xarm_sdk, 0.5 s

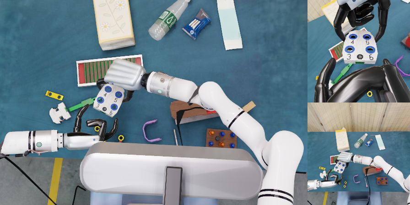R 407 132 206, -57 42 -70, 40 89 21, 72, tips -28 89 128, -41 146 140, -43 79 92, -54 79 74, -68 84 61. L 337 160 239, 71 -15 -68, -38 -90 -20, 84, tips 38 73 133, 51 150 138, 49 78 87, 63 78 74, 72 83 55. Camera 209 1 1117, 19 1 -98, 3 -100 0
right.set_servo_cartesian([406.9, 132.1, 206.0, 163.5, -42.7, 167.0])
right.set_gripper_position(598)
right.move_thumb(-28.2, 89.5, 127.9)
right.move_index(-40.5, 146.2, 140.2)
right.move_middle(-42.7, 79.3, 92.4)
right.move_ring(-54.2, 78.9, 74.1)
right.move_little(-68.4, 84.2, 61.4)
left.set_servo_cartesian([337.1, 160.3, 238.7, -163.6, -44.6, -34.7])
left.set_gripper_position(721)
left.move_thumb(37.6, 72.6, 133.3)
left.move_index(51.5, 149.7, 138.1)
left.move_middle(49.4, 78.0, 86.6)
left.move_ring(63.2, 78.2, 73.8)
left.move_little(72.2, 83.5, 54.6)

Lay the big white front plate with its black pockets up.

right.set_servo_cartesian([407.0, 131.9, 205.9, 163.5, -42.7, 167.0])
right.set_gripper_position(421)
right.move_thumb(-28.5, 88.7, 128.5)
left.set_servo_cartesian([344.7, 155.6, 232.7, -162.1, -44.4, -36.8])
left.set_gripper_position(776)
left.move_thumb(37.5, 73.3, 133.0)
left.move_index(51.5, 149.6, 138.1)
